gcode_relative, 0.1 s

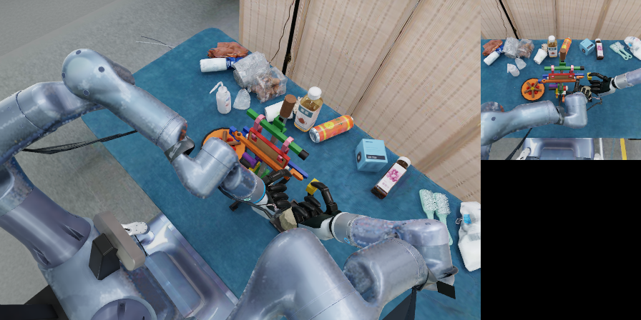R 480 -155 231, 67 74 -11, -14 -2 -99, 21, tips -7 97 113, -21 118 142, -24 79 88, -41 80 80, -57 83 66. L 460 -100 233, 99 3 -15, -15 -2 -99, 11, tips -1 99 113, 19 111 145, 19 78 80, 37 82 73, 54 83 64. Camera 181 -221 850, 32 34 -89, 73 -68 0

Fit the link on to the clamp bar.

T1 G91 G1 X-0.4 Y0.2 Z0.0 A0.0 B0.0 C0.0 S0.0
T2 G91 G1 X0.0 Y0.0 Z0.0 A0.0 B0.0 C0.0 S0.0
